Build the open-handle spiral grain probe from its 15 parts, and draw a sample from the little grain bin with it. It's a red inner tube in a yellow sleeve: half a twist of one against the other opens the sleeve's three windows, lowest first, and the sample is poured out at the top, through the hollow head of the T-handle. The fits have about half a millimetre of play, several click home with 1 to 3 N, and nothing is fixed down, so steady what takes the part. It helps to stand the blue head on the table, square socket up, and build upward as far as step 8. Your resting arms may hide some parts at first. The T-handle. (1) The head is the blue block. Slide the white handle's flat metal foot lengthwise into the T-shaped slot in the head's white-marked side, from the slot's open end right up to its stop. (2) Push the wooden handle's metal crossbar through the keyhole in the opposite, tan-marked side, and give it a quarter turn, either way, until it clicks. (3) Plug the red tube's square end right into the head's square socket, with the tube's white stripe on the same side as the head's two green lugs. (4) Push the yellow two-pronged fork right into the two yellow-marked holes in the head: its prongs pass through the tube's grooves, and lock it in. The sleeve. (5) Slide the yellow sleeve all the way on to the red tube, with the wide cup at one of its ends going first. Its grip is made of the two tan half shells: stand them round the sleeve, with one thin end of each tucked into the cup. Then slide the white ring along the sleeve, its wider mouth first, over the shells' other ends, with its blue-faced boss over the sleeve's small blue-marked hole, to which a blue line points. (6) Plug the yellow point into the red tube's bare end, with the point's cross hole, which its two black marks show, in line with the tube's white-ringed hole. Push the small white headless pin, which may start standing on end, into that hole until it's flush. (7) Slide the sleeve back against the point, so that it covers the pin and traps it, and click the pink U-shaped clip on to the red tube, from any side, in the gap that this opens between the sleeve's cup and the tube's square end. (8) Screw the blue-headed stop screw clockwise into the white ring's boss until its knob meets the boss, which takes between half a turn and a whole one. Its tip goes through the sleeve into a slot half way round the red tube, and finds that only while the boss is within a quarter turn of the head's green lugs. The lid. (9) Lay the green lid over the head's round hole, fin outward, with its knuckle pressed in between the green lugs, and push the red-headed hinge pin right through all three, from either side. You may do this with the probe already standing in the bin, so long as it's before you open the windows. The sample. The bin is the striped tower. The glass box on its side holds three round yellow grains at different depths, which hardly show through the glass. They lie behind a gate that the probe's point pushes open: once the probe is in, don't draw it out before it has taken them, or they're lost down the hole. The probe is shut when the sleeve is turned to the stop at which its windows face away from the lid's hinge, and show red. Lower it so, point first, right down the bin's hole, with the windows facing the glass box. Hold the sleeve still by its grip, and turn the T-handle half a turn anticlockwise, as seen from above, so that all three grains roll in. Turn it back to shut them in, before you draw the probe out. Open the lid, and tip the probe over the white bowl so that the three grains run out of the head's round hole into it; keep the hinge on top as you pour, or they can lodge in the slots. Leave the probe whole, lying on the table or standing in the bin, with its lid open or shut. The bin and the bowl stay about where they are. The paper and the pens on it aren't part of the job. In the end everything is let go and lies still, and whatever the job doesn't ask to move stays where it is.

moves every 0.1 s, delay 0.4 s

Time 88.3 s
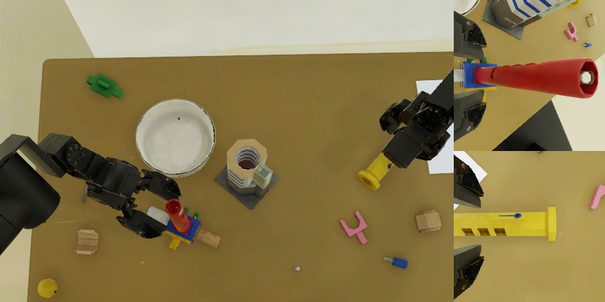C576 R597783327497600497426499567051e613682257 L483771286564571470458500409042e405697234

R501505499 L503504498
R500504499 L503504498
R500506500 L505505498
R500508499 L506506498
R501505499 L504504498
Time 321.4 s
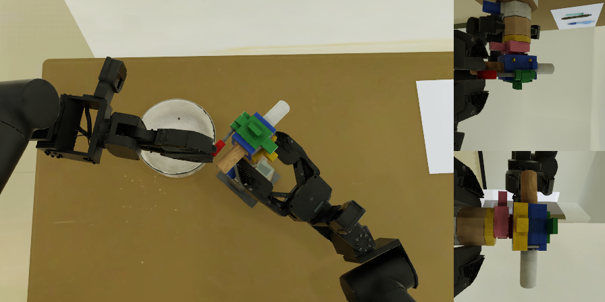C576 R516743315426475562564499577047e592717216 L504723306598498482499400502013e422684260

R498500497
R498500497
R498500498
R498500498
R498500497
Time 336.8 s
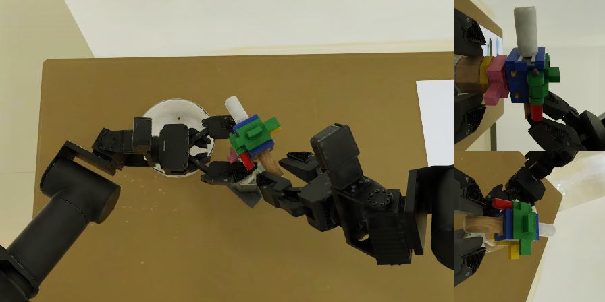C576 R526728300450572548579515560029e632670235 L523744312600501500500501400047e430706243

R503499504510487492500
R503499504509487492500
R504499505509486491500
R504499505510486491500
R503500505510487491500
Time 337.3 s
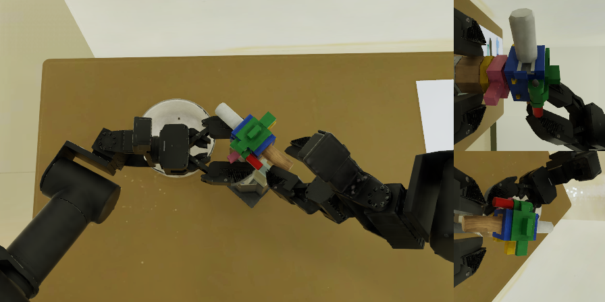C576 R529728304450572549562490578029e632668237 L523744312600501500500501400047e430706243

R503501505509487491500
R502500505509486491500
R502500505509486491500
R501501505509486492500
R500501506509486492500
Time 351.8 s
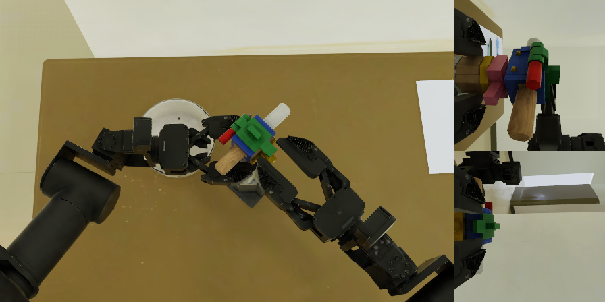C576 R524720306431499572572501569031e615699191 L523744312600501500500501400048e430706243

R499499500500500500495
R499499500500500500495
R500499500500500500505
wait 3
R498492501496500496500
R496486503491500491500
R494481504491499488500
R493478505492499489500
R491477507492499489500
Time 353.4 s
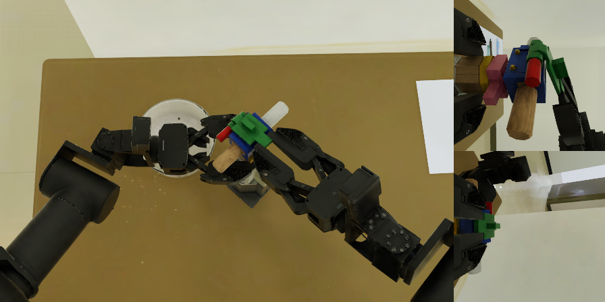C576 R522716308434531569573503568018e624692205 L522744312600501501501501400047e430706243

R490489511496499494500
R492493510497500496500
R493495509496500495500
R493496509496500495500
R494497508496500496500
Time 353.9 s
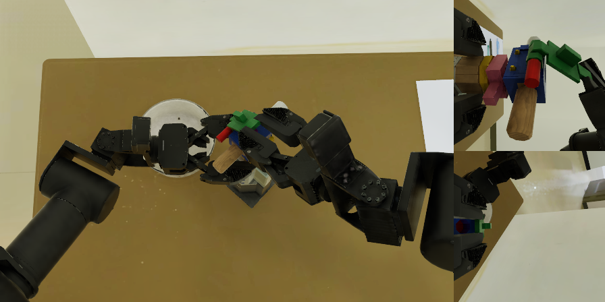C576 R517709313442553561573500569018e616696234 L522744312600501501501501400047e430706243

R495498506497500498500e498487518
R495498506497500497500e499485518
R496499506496500496500
R495500506497500497500
R497500504
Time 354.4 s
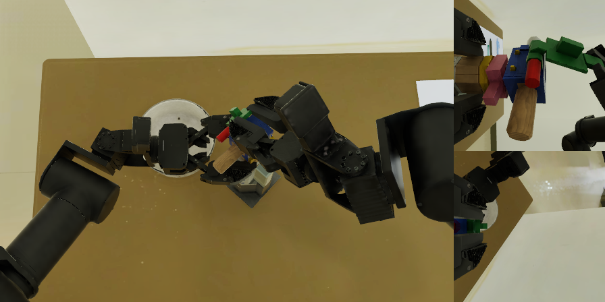C576 R514708316446562557573500569018e610694249 L522744312600501501501501400047e430706243

R499500502e502495503
Re503496501
hold
hold
hold
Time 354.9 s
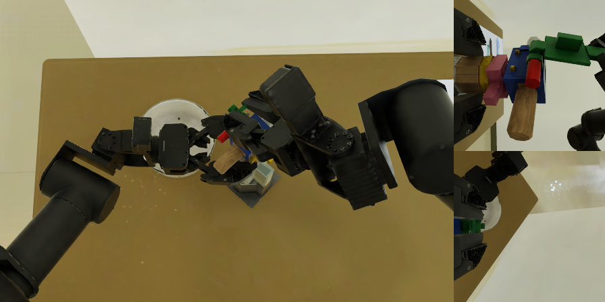C576 R512708318449567554573500569018e608689256 L523744312600501501501501400047e430706243

R500500501500500500514
R500500501500500500513
R500500500500500500510
hold
hold
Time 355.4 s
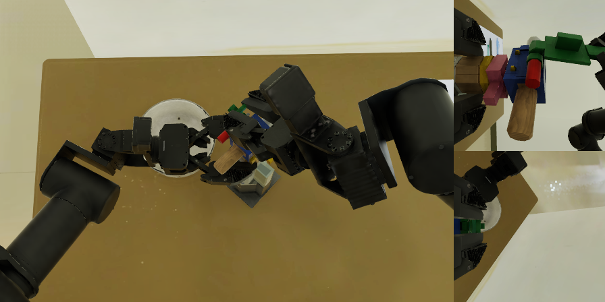C576 R512708318449567554572500569019e609688256 L523744312600501500500501400047e430706243

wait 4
R509491494
R516482487
R525480490
R530483492
R522490496
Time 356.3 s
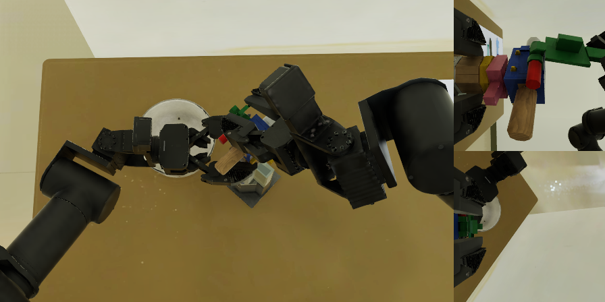C576 R512707318449567553572501569030e610687256 L523744312600501500500501400047e430706243

R523496500
R531499501e525484476
R535498504e526481474
R534499505 L500489501
R534502506 L500478501
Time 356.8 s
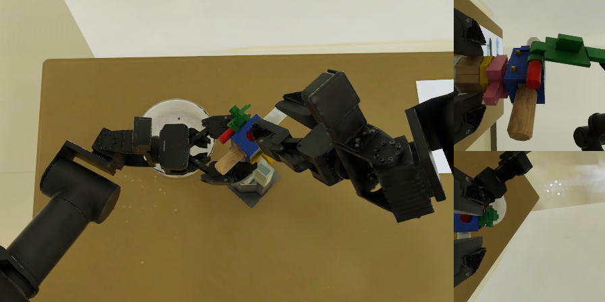C576 R524700313448567554572501569030e620681249 L523744312600501500500501400047e430706243

R531502506 L500475500
R524502504e512490481 L500469501
R521502504e512488483 L500464501
R512502501 L500459501
R503501499 L500459502
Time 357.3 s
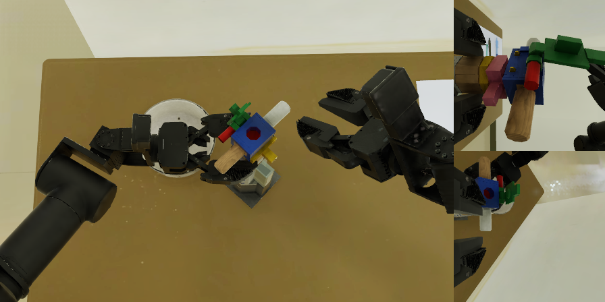C576 R540700315448567553572500569030e629676237 L523740312600502501501500400047e426705242

L500459503
Re504490498 L499458503
Re505489498 L499459503
L499459503
L499458504
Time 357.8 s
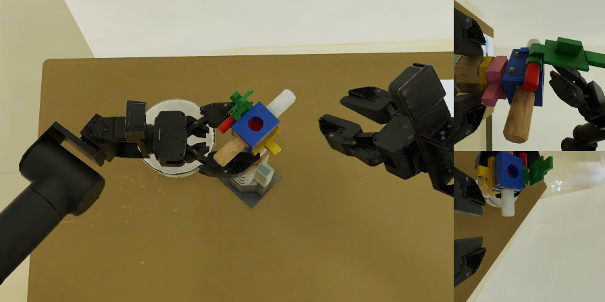C576 R547701316449567554573500569030e632673231 L523724311600502500500499400047e416699242

L498458504e492492501
L495461505503498501490e490491499
L491465507505496502490
L482475510508494506490
L476483512510492509490
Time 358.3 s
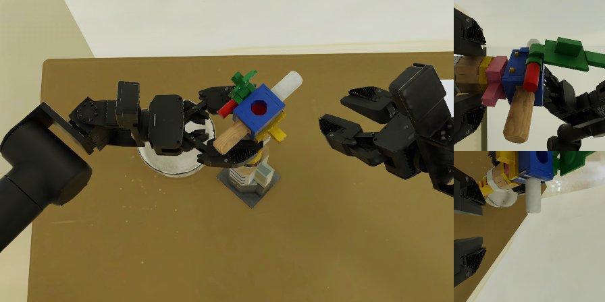C576 R547701316449567554573500569030e633671230 L523706311600502500500499400047e408693242

Re502495500 L471497515511492511490
Re502494500 L469506515511493511490
L478505511507494508490
L480507510507495507490
L478513511508496508490
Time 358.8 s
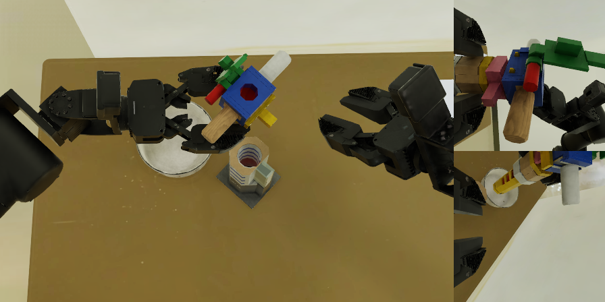C576 R547701316449567554573500569030e633671230 L516696315599512509508511401047e401687240

L474518513507495508490
L475520513507495508490
L475521512507496508490
L475523512506496508490
L484513509504497504490
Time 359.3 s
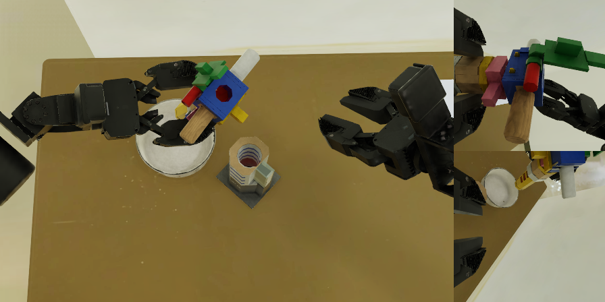C576 R547701316449567554573500569030e634670230 L504704320594526520514526404047e395683236

L485513508504497504490e500505495
L481519510506497506490
L477524512506496507490
L486513509504497504490
L486514508503498505490
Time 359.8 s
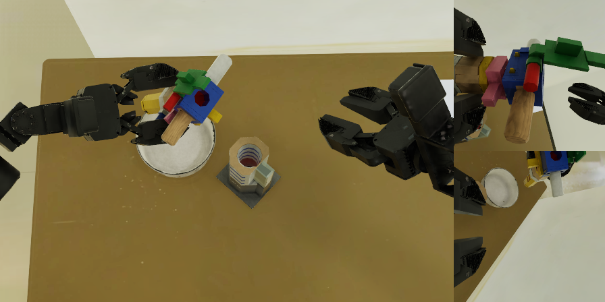C576 R547701316449567554573500569030e634670230 L493715325589535529515536408047e393682233

L482520510505498506490
L478525512505497507490
L487515508504498504490
L488514508504498505490
L484520510505498507490
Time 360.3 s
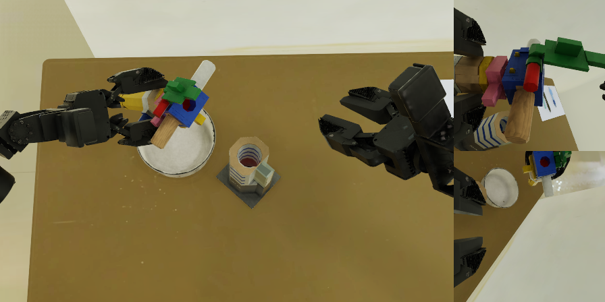C576 R547701316449567554573500569030e634670230 L485727329583543535514544412047e393684231

L479526511505497508490
L487515507503498504490
L489515507503499504490
L485520510505498507490
L480527511505497509490
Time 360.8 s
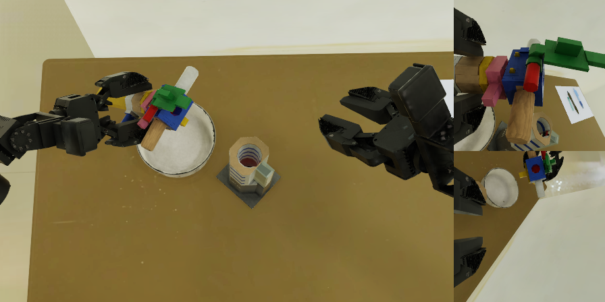C576 R547701316449567554573500569030e634670230 L476739333576550541512552415047e394685231

L488515507504499505490
L489515507504499505490
L486519510505498508490
L485522509504498509490
L490515507503499506490e506507500
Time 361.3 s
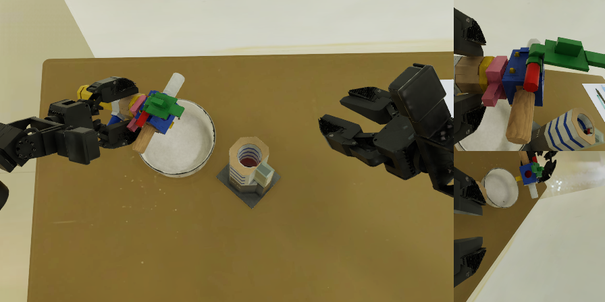C576 R547701316449567554573500569030e634670230 L468752336569556546507558419047e395687232

L491510508504499506490e504506499
L490507508505498507490
L491506508504498507490
L495504505503499506490
L496502505503500505490
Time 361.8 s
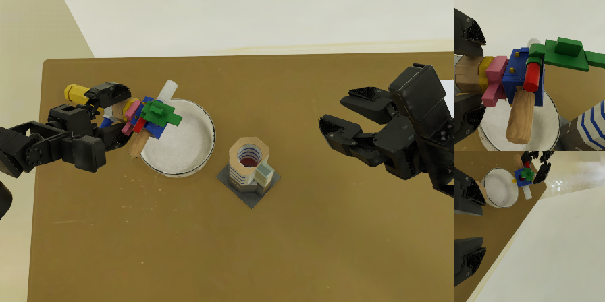C576 R547701316449567554573500569030e634670230 L463763338560562551501563422047e397689232

L496497506506500510490
L493495507508499515490
L496490506509500515490
L497490505508501515490
L498491505506501511490
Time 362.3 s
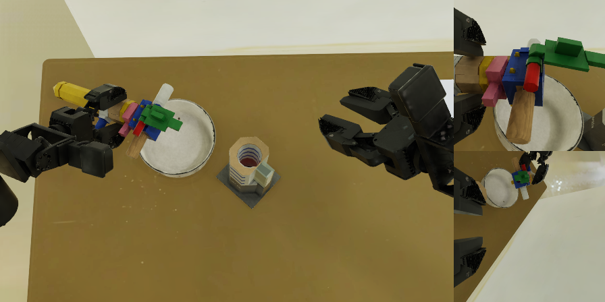C576 R547701316449567554573500569030e634670230 L459767340551566555493567426047e397690232

L498492505505500507490
L497493505503500504490
L498495503
L498494504
L499494505
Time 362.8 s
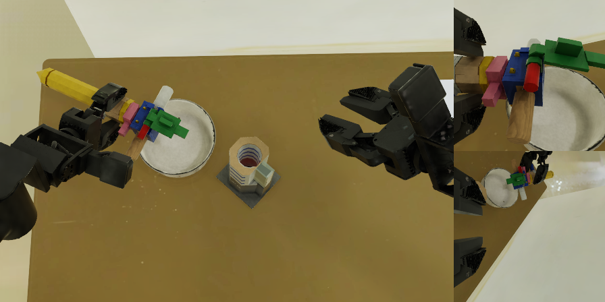C576 R547701316449567554573500569030e634670230 L457766341535569563477571434047e396689231

L499494505
L499494505
L499494505
L499494505
L499495505
L499496504
L499497502
L499497502
L499497502
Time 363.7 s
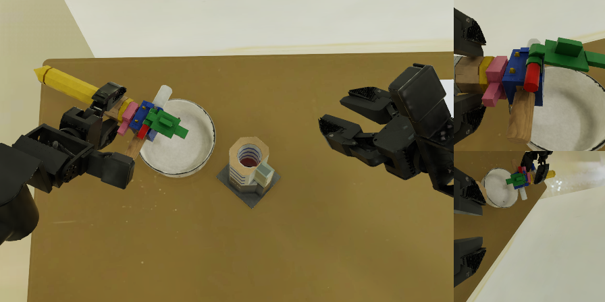C576 R547701316449567554573500569030e634670230 L457765341534570563475571435047e396689231

L499497503
L499497503
L499498502
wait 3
L499498501502499503490
L499496501503499505490
L502497498502500506490
L502498497502500506490
L501497499502500506490
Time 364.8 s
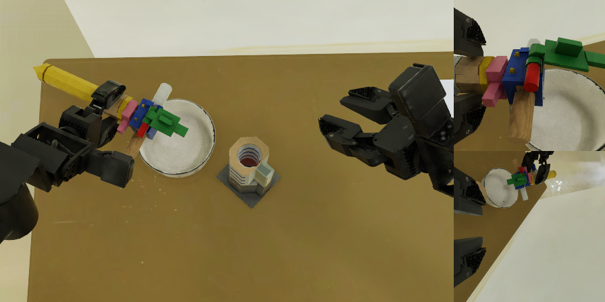C576 R547701316449567554573500569030e634670230 L456764342533569565474572436047e396689231

L501496499502501506490
L502496499503500506490
L502496499503500507490
L503498498502500507490
L503497499502500506490
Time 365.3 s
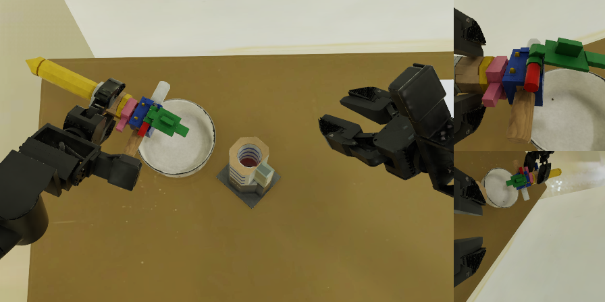C576 R547701316449567554573500569030e634670230 L456762343525568569467573440047e396689231

L503496499503500507490
L502497499503500507490
L504498498503501507490
L503497499503501507490
L503497499503500507490
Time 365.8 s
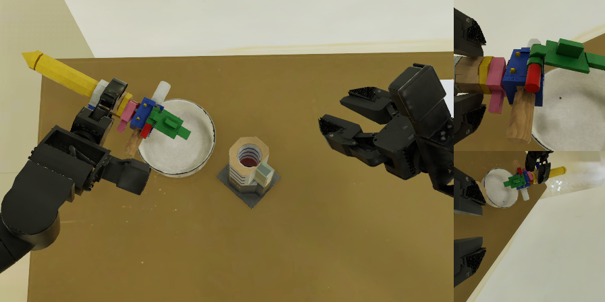C576 R547701316449567554573500569030e634670230 L456759343516567573458571444047e397690231

L503497499503500508490
L505497498504500509490
L505497498504500510490
L506498497504500510490
L504498498504500510490
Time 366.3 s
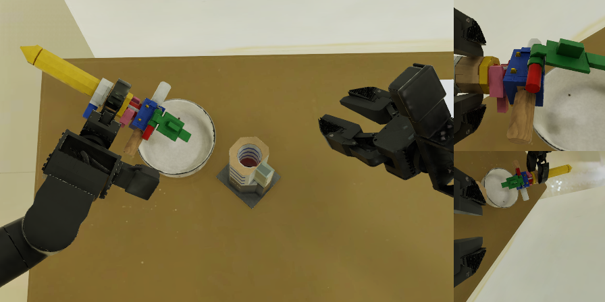C576 R547701316449567554573500569030e634670230 L456758343508564577449568448047e399691233

L503500498503500507490
L502500499502500504490
hold
hold
hold
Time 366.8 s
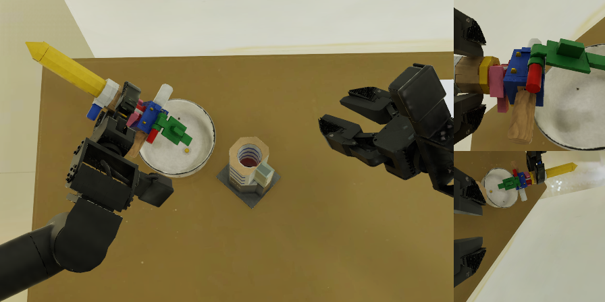C576 R547701316449567554573500569030e634670230 L458756342497558581437562453047e403694235

hold
hold
hold
hold
hold
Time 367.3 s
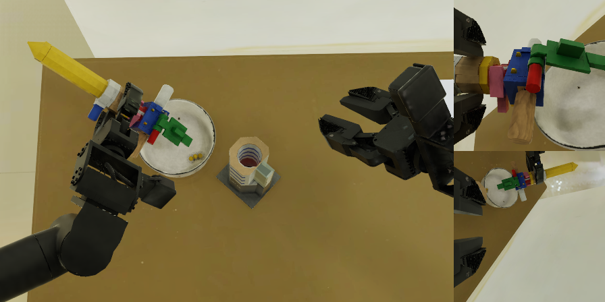C576 R547701316449567554573500569030e634670230 L458756342496557582436561454047e403694235

L499504500497500493490
L498507501494500485490
L496507501492500482490
L496507501492500482490
L496507501493499482490
L495507501493499482490
L495508501493500482490
L495507502493500483490
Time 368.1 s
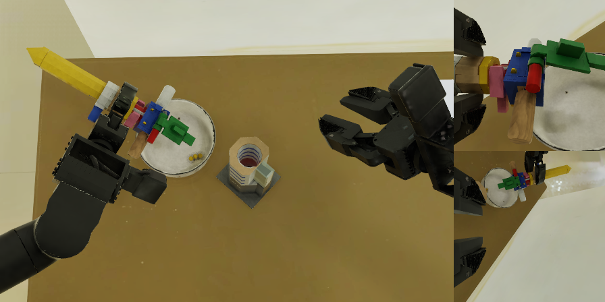C576 R547701316449567554573500569030e634670230 L458759342509564576449568448047e400692233

L497507501492499483490
L500505500492499482490
L502504499493500481490
L503505499493500482490
L506499498493499482490
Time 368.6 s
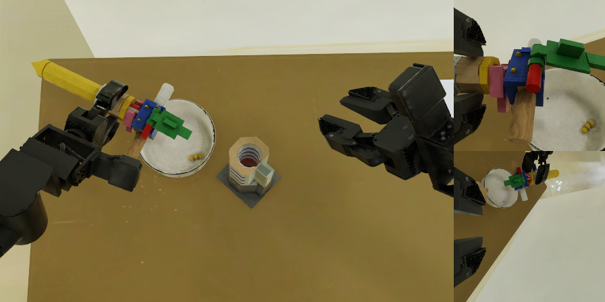C576 R547701316449567554573500569030e634670230 L457764342530569566472573437047e396689231

L511492496493500481490
L517477494493501481490
L521466492494501482490
L528454491495502482490
L531450488495503483490
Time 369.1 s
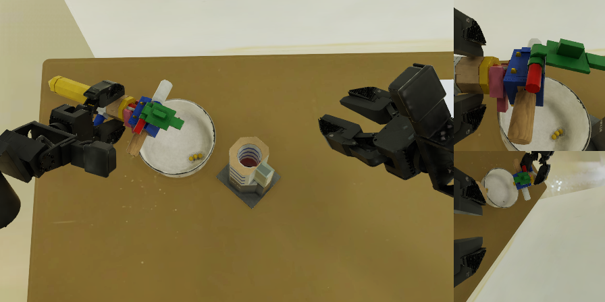C576 R547701316449567554573500569030e634670230 L459765341552565556495568427047e397689232

L532448488495503484490
L532448488495503485490
L533448487494503486490e498500495
L533448487494504486490e499501497
L535448486495504485490
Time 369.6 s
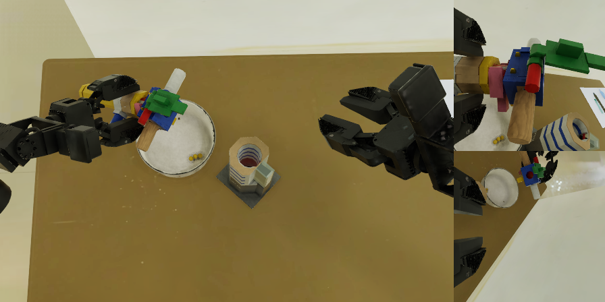C576 R547701316449567554572500569030e634670230 L471746336571553547512557418047e395688230

L536450485494504486490
L538450485493505486490
L539449485493505485490
L540453484493506485490
L540456483492506485490
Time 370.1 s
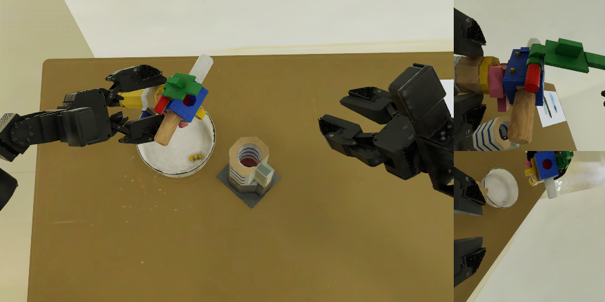C576 R547701316449567554572500569030e634670230 L487722329584540537519542411047e394687230

L537466484491506485490
L533473486492507486490e517515508
L524483489494506490490e515514506
L521490491494505490490
L520496491493505490490
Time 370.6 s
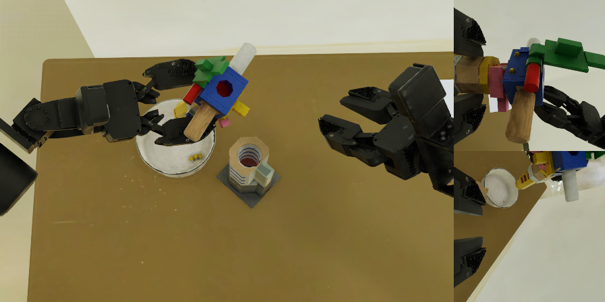C576 R547701316449567554572500569030e634670230 L506701320594523524519522404047e397688234

L519498491493505490490
L513502493496504493490
L508505495497503495490
L505506496498502496490
L505504496498501496490
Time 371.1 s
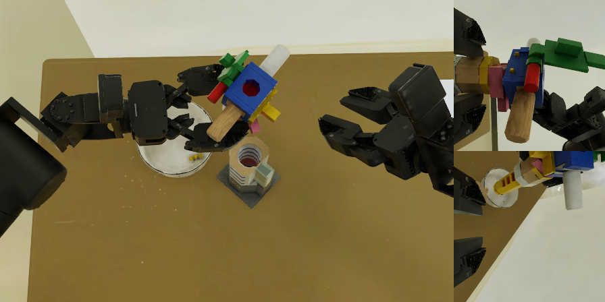C576 R547701316449567554572500569030e634670230 L518696315599509512512507401047e405694237

L504502497498501497490
L503502497
L502502498
L502504498
L501501498
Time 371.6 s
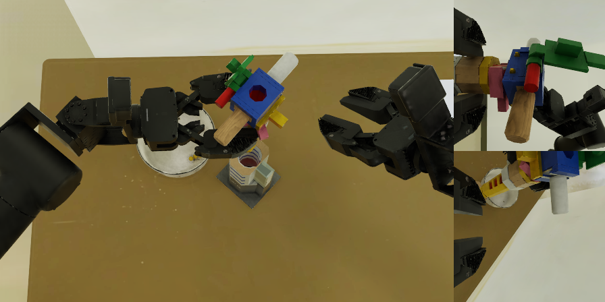C576 R547701316449567554572500569030e634670230 L521699313600504509509501400047e409698237

L501498497
L501496498
L501496498
L501496498
L501496498
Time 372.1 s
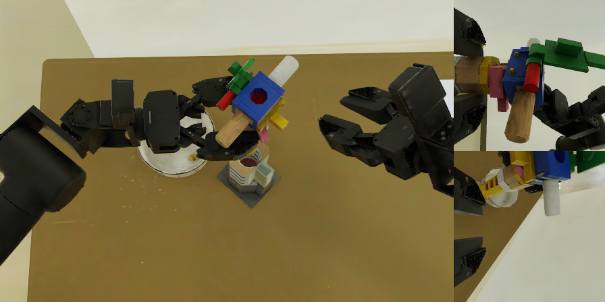C576 R547701316449567554572500569030e634670230 L522702313600504509509500400047e410699237

L501496498
L501497498
L501498499
hold
hold
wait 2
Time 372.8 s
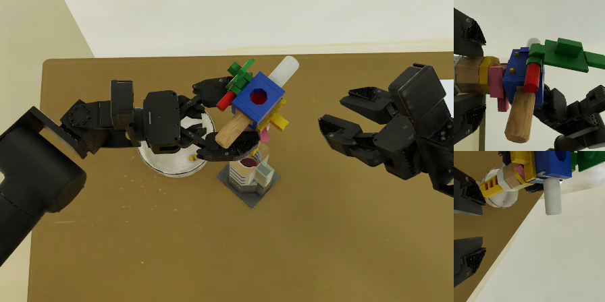C576 R547701316449567554572500569030e634670230 L522701313600503508508501400047e410699237

L500505499499502499490
L499510498498503499490
L499515500
L500517501
L500520500
L500521500
L500524500
L500526500
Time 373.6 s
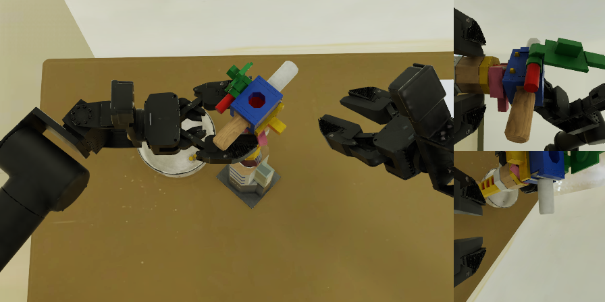C576 R547701316449567554572500569030e634670230 L522705312600502505505499400047e411700237

L500531500
L500535500
L500536500
L500535500
L500532500
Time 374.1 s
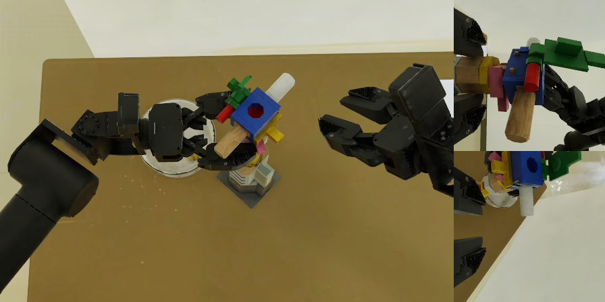C576 R547701316449567554572500569030e634670230 L522716312600501505505499400047e415703236

L500528500
L500518500
L500514500
L500513500
L500514500
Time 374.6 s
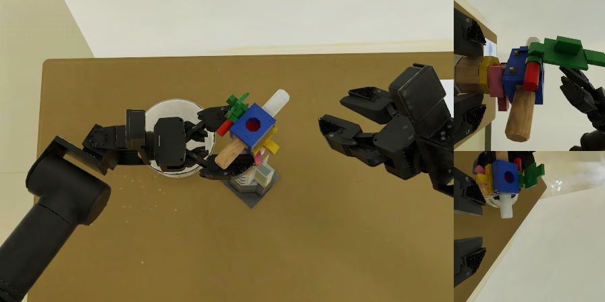C576 R547701316449567554572500569030e634670230 L522733312600502505505499400047e422707236

L500511500
L500509500
L500508500
L500508500
L500508500
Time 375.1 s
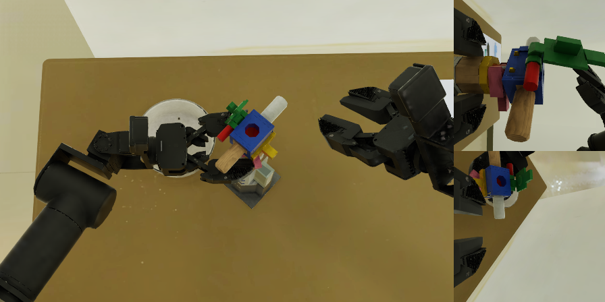C576 R547701316449567554572500569030e634670230 L522739312600502505505499400047e427709236

L500507500
L500505500
L500504500
L500502500
L500502500
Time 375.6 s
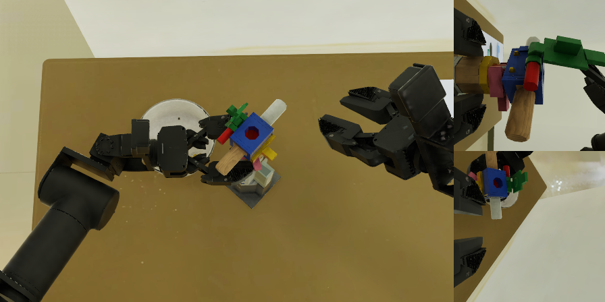C576 R547701316449567554572500569030e634670230 L522743312600502505505499400047e429710237

L499502500
L499502500
L500502500
L500502500
L499502500
L499502500
L500502500
L500502500
L499502500
L499502500
L500502500
L500502500
L499502500
L499502500
L500502500
L500502500
L499502500
L499502500
L500502500
L500502500
L499502500
L499502500
L500502500
L500504500
L499505500
L499504500
L499504500
L499504500
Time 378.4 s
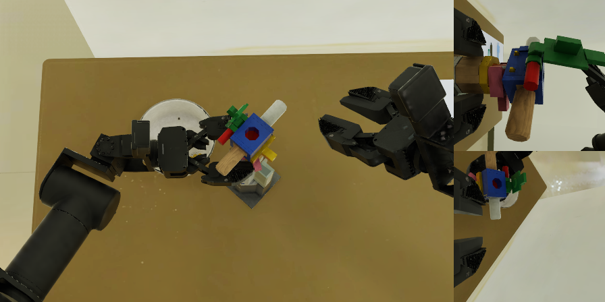C576 R547701316449567554572500569030e634670230 L522743312600501505505499400047e430710237

L499504500
L499504500
L499504500
L499503500
L499503500
L499503500
L500501500
L500500500500500500490
L499500500500500499521
L499500500500500500521
L500500500500500500519
L500500500500500500509
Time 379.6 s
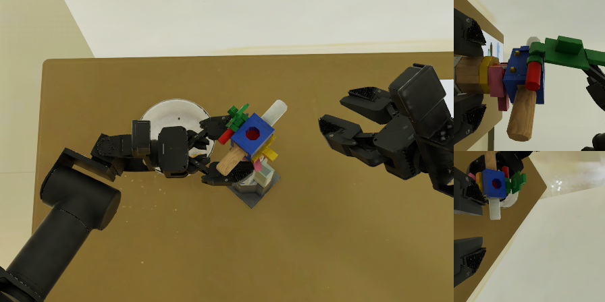C576 R547701316449567554572500569030e634670230 L522744312600501505505499400047e430710237

hold
hold
hold
hold
hold
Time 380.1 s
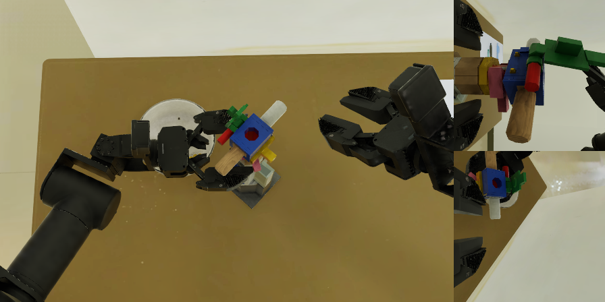C576 R547701316449567554572500569030e634670230 L522744313600501505505499400067e430710237

hold
L486501498
L475502497
L474504499500499501500
L480502499
L483500498
L485500498
L488500498
L491500499
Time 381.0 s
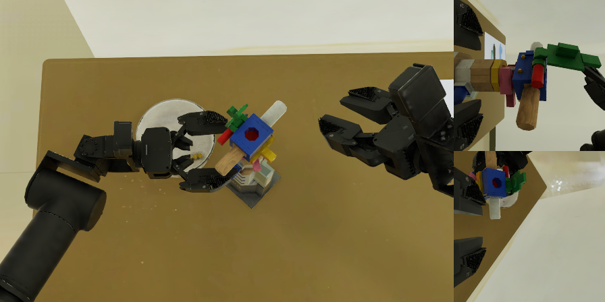C576 R547701316449567554572500569030e634670230 L514744312600502505505499400067e427709236

L494500500
L494500500
L492500499
L491500499
L492500499
